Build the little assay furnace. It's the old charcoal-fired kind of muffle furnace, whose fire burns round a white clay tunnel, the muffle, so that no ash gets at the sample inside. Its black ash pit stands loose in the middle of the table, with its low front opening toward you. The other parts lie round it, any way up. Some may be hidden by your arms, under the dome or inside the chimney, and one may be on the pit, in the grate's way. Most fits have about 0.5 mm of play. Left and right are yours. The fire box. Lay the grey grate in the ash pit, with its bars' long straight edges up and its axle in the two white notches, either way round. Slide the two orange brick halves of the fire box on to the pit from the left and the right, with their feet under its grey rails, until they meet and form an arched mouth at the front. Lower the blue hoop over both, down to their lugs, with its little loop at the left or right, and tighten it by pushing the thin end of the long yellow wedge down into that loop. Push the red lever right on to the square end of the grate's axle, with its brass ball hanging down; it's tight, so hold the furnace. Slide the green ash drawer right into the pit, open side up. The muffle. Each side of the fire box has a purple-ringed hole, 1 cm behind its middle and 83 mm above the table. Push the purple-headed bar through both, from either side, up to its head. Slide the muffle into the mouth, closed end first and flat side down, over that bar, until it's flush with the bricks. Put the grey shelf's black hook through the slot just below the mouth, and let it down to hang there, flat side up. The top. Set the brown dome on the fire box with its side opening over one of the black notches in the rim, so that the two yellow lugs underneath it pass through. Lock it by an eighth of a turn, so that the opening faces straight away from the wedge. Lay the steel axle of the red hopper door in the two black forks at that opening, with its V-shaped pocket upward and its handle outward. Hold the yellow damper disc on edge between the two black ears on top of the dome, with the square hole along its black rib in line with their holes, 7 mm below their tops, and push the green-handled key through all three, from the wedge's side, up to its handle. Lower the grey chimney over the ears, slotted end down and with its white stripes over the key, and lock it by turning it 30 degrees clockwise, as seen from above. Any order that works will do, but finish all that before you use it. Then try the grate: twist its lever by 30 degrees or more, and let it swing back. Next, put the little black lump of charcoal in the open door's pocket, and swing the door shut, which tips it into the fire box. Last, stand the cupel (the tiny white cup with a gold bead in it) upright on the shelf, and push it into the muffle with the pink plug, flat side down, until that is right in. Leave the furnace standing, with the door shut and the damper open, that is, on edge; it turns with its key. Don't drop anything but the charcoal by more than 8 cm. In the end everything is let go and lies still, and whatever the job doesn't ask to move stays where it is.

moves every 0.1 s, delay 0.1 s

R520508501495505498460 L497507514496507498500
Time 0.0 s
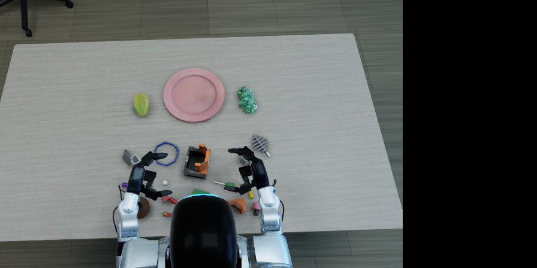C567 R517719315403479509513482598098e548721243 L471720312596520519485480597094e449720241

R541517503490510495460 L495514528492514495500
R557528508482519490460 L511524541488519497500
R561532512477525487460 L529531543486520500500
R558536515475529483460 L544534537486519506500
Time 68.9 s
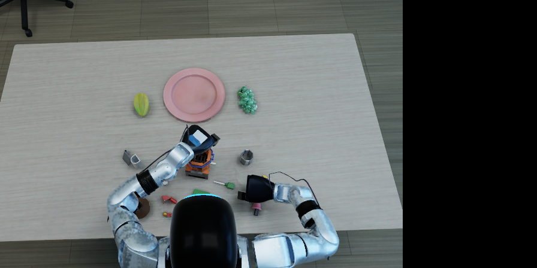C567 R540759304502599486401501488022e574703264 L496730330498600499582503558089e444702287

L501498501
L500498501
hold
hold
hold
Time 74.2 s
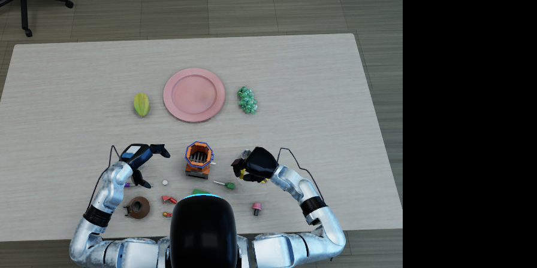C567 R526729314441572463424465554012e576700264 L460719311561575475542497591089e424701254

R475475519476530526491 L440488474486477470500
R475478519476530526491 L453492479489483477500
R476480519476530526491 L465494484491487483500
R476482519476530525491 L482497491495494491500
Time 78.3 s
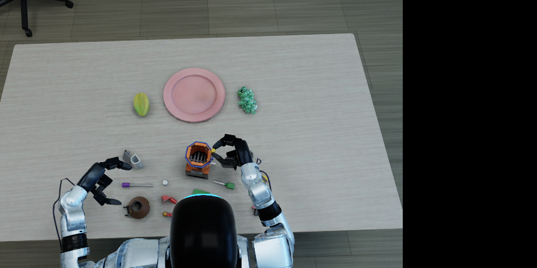C567 R507724330401494514514499599012e552720266 L441716302586547484517502598089e425701241

R498506499
R498509499
R498508499
R498504500
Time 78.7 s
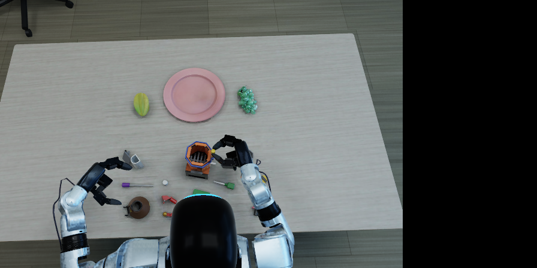C567 R507726330401494514514500599012e552720266 L441716302586547484517502598089e425701241

R498501500
hold
hold
hold
hold
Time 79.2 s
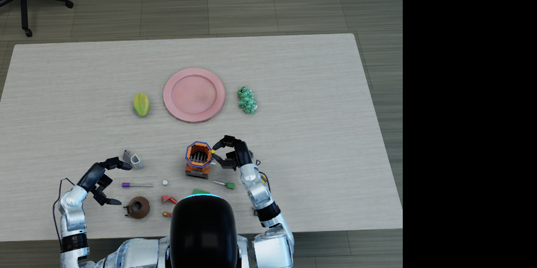C567 R507727330401494514514500599012e552720265 L441716302586547484517502598089e425701241

hold
hold
hold
R500504500
R500508500
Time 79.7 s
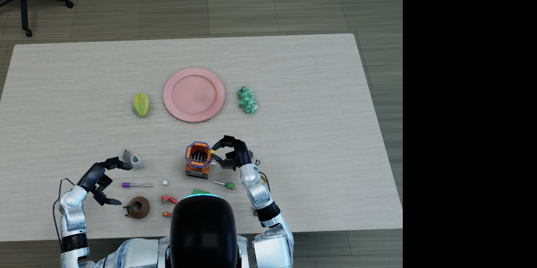C567 R506727330401494514514500599012e552720265 L441716302586547484517502598089e425701241

R500511500
R500512499
R501510499499501499491
R502509498498501499491
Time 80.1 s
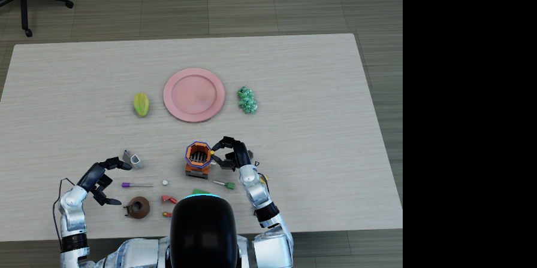C567 R506729331401494514514498599012e552721265 L441716302586547484517502598089e425701241

R502508498497501498491
R502507498497501499491
R502507498497501499491
R502507498497501499491
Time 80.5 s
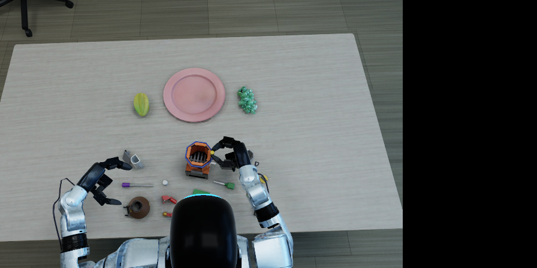C567 R506730331401494514514498599012e552721265 L441716302586547484517502598089e425701241

R502507498497501499491
R502507498497501499491
R502507498497500499491
R501506498497500499491
R501506498
R502506498
R501506498
R501506498
R501505498
R501505498
R501505498
R501505498
R501505498
R501505498
R502507498
R502508498497500498491
R502509498497501498491
R503510497496501498491
R503509497496501498491
R503509497496501498491
R502509497496501498491
R502509497496501498491
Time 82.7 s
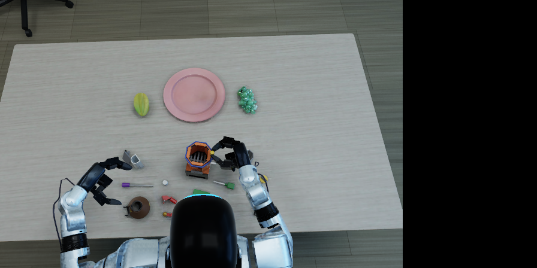C567 R506730331401494514514498599012e551721265 L441716302586547484517502598089e425701241

R502509497496501498491
R502509497496500498491
R502509497496500498491
R502509497497500498491
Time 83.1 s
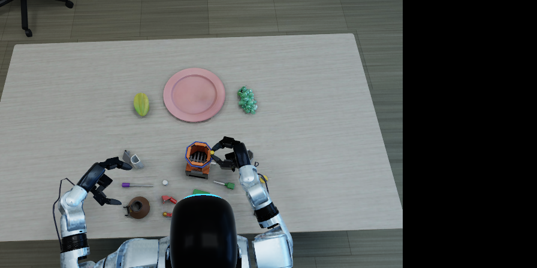C567 R506730331401494514514498599012e551721265 L441716302586547484517502598089e425701241

R503509497497500498491
R503509497497500498491
R503509497496500498491
R503509497496501498491
R503509497496501498491
R502505499498500499491
R501501500500500500491
R501501500500500500517
R501502499499500500517
R501502499499500499514
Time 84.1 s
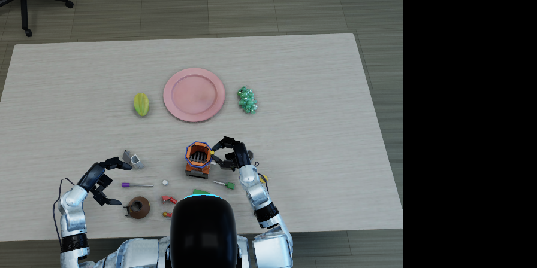C567 R507731330401495515515501599014e551721264 L441716302586547484517502598089e425701241

R499497500501500501509
R499494501503500501508
R498493501503499501507
R499494501503500501506
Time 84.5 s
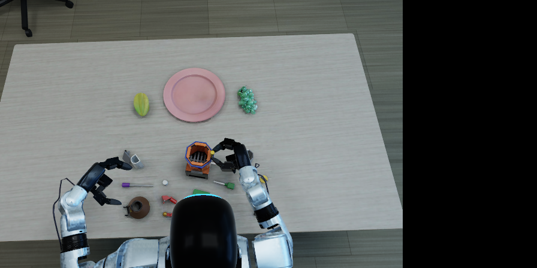C567 R507732330401495515515501599018e551721264 L441716302586547484517502598089e425701241

R499496501502500501506
R509497500502500500505
R518499498501500500505
R522500497500500500505
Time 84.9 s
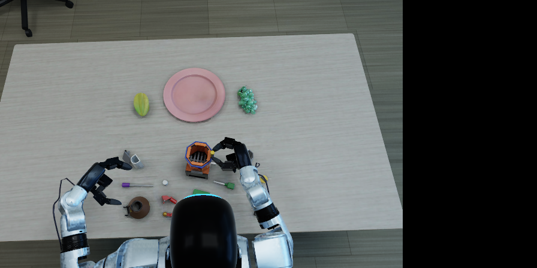C567 R509731330401496515515499599018e552721263 L441716302586547484517502598089e425701241

R519499497500500501505
R511499498500500501505
R506499500500500501505
R502499500500500501505
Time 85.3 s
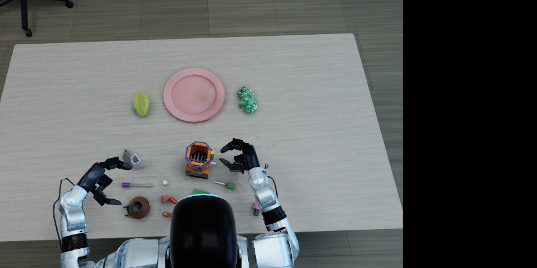C567 R514731329401496515515499599018e555720262 L441716302586547484517502598089e425701241

R502500500499500501505
R502500500499500501505
R502501500499500501505
R501501500499500500505
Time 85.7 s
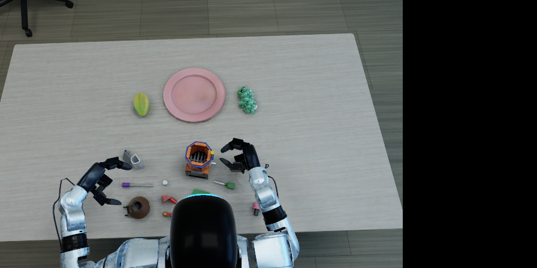C567 R514731329401495514514499599019e555720262 L441716302586547484517502598089e425701241

R501501500499500500505
R500501500500500500505
R500500500500500500505
R500500500500500500505
R500500500500500500505
R500500500500500500505
R520501494500501501505 L482505506501498510460
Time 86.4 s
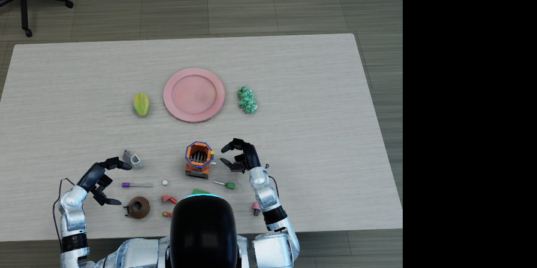C567 R514731329401495514514499599019e557719260 L441716302586547484517502598089e424700242

R540502488499501502505 L464511513502497520460
R556501479499501503505 L460532518503495533460
R560497476501502504505 L467550518504493540464
R559497472502501502505 L478567516504493544474
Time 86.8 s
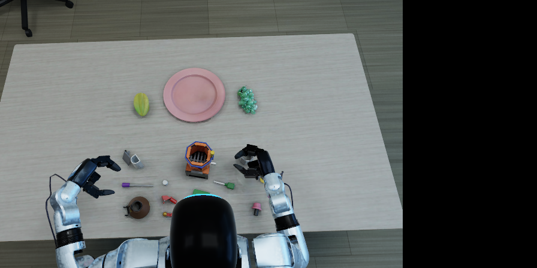C567 R530734322401494515515504599019e562716253 L429724307568573490510504599047e424700245

R556496472504501500505 L484573517504494544485
R543495478504500498505 L492574514503495538494
R532496483504499497505 L496572510502496533500
R518496492503499498505 L500556504501498522500
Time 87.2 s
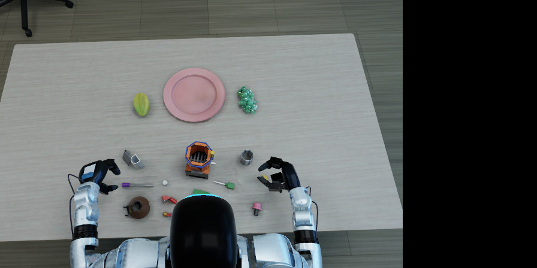C567 R545733314401494514514501599019e566712244 L426749313530595498501502600033e427706247

R510498496502500499505 L501540501500500513500
R505499499501501500505 L501520500499500506500
R504500499500501500505 L501509500
R504501499499501500505 L502502501
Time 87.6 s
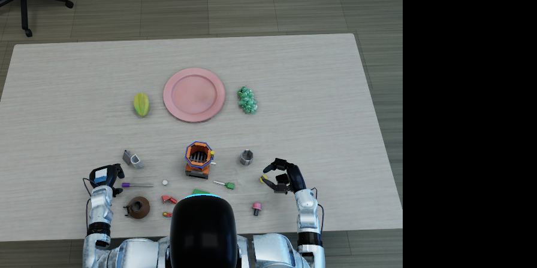C567 R547732313401495513513499599019e567711243 L426759313520598497500503600033e430710249

R504501499499501500505 L502501502
R503500500500501500505 L502500502
R502500500500501500505 L502500502
R501500500500500500505
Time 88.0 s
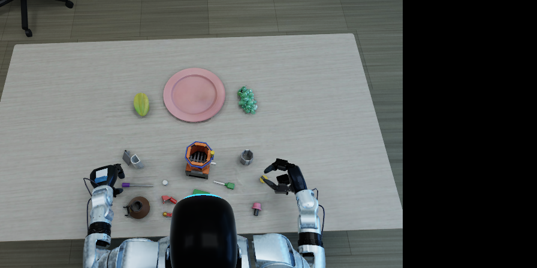C567 R548733313401495514514499599019e567711243 L426759313519598497500503600033e430710250

R500500500500500500505
R500500500500500500505
R500500500500500500505
R500500500500500500505
R500500500500500500505 L502509500
R500500500500500500505 L503517499
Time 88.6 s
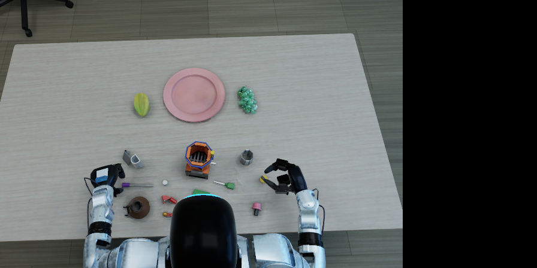C567 R548733313401495514514500599019e567711243 L426759313519598498500502600033e431710250

R500500500500500500505 L503521498
R500500500500500500505 L502519497
R500500500500500500505 L501512497499501500469
R500500500500500500505 L500506497499501500469
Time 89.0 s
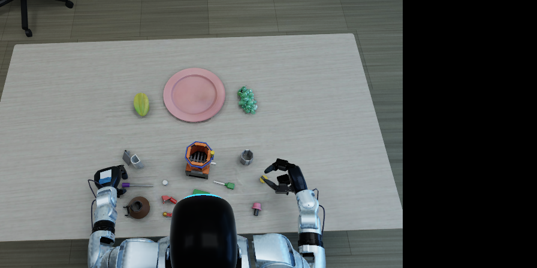C567 R548733313401495514514500599019e567711243 L427765313519598498500502600023e432712252

R500500500500500500505 L500502498499501500479
R500500500500500500505 L500501499500501500490
R500500500500500500505 L500501499500500500490
R500500500500500500505 L500501499499500500490
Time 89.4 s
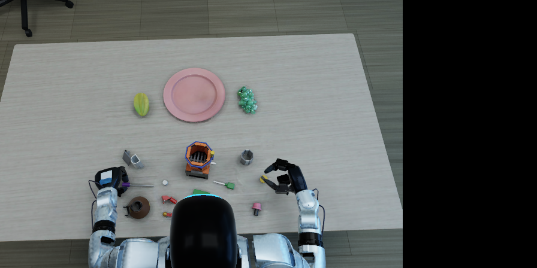C567 R548733313401495514514500599019e567711243 L427765313519598498500502600014e433712252

R500500500500500500505
R500500500500500500505
R500500500500500500505
R500500500500500500505
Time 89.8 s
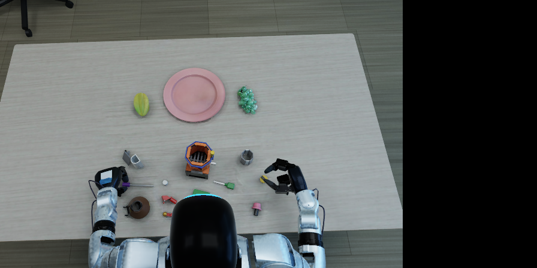C567 R548733313401495514514500599019e567711243 L427765313519598498500502600014e432712252

R500500500500500500505
R500500500500500500505
R500500500500500500505 L500493499
R500500500500500500505 L500485499
R500500500500500500505 L500470501
R500500500500500500505 L499459505503499500490
R500500500500500500505 L499463506504499500490
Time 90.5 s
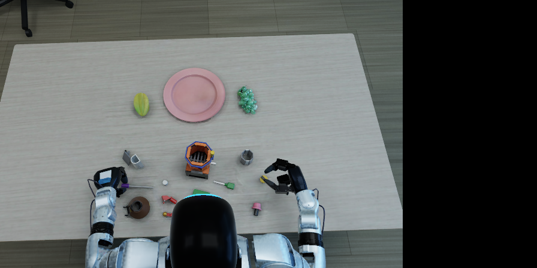C567 R548733313401495514514500599019e567711243 L427757312518598495501505600014e431710249

R500500500500500500505 L500472505504499499490
R500500500500500500505 L499485504503499499490
R500500500500500500505 L498491504
R500500500500500500505 L498495503
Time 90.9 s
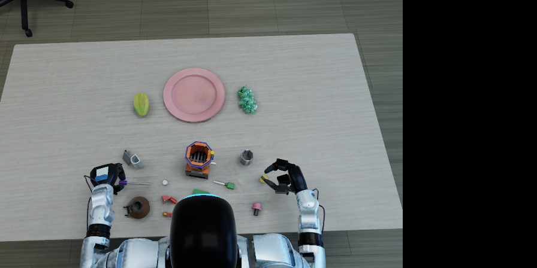C567 R548733313401495514514500599019e567711243 L428753312518598496501504600014e429708247

R500500500500500500505 L498495503
R500500500500500500505 L498495503
R500500500500500500505 L498496503
R500500500500500500505 L499497502
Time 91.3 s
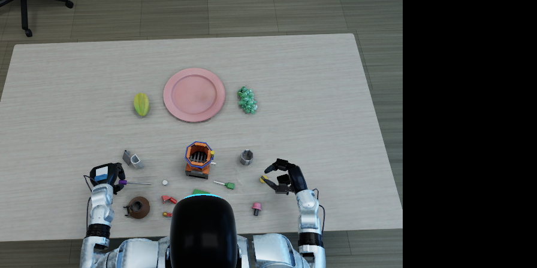C567 R548733313401495514514500599019e567711243 L428752312519598497501503600014e429708247

R499500500500500500505 L499498502
R499500500500500500505 L499499501
R500500500500500500505
R500500500500500500505
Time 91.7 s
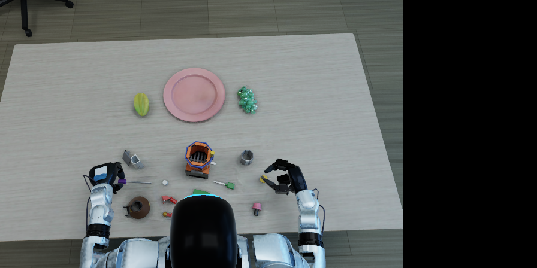C567 R548733313401495514514500599019e567711243 L427752313519598498500502600014e429708247

R500500500500500500505
R500500500500500500505
R500500500500500500505 L503480508501500499490
R500500500500500500505 L506459516503501498490
R500500500500500500505 L519457536506503495490
